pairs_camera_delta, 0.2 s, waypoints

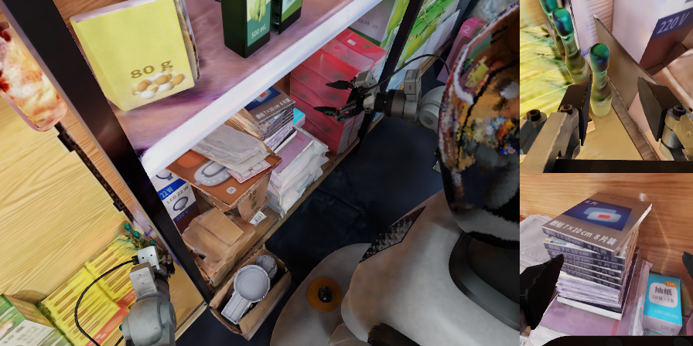R 165 -208 908, -87 -20 45, 42 -78 47, 92. L -289 225 949, -24 -25 94, 95 -27 17, 37. Camera 1118, 0 -53 -85

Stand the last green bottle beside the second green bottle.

L: position x=-15 y=-11 z=+15 rotation rx=+0.3 ry=-1.5 rz=-2.3 grip=+1
